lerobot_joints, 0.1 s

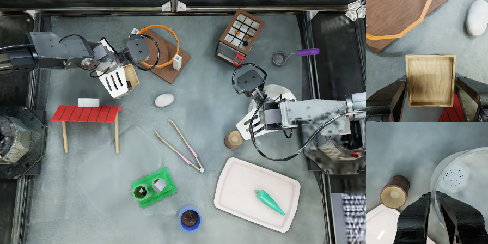R joints 0 -14 43 -13 58 66, 42 -218 97, 19 3 -98, 51 -86 7, 4. L joints 28 2 33 0 41 4, 171 147 65, 9 -22 -97, -92 -39 0, 61. Camera -122 -7 845, 21 -2 -98, -1 -100 2
{"right_j1.pos": -0.2, "right_j2.pos": -13.8, "right_j3.pos": 43.0, "right_j4.pos": -12.8, "right_j5.pos": 58.4, "right_j6.pos": 65.7, "right_grip.pos": 5, "left_j1.pos": 27.7, "left_j2.pos": 2.3, "left_j3.pos": 32.6, "left_j4.pos": -0.4, "left_j5.pos": 40.6, "left_j6.pos": 3.9, "left_grip.pos": 93}

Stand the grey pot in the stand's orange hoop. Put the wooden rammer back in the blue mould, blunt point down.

{"right_j1.pos": -0.2, "right_j2.pos": -13.8, "right_j3.pos": 43.0, "right_j4.pos": -12.8, "right_j5.pos": 58.4, "right_j6.pos": 65.7, "right_grip.pos": 0, "left_j1.pos": 27.6, "left_j2.pos": 1.8, "left_j3.pos": 32.3, "left_j4.pos": -0.6, "left_j5.pos": 40.4, "left_j6.pos": 4.0, "left_grip.pos": 77}
